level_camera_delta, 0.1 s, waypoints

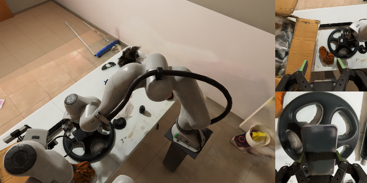R -325 1037 477, -1 100 0, -69 0 73, 87. L -398 729 222, -36 89 29, 66 2 75, 90. Camera 1125, 0 80 60, 100 0 0

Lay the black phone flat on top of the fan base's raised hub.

R496504494500500500473
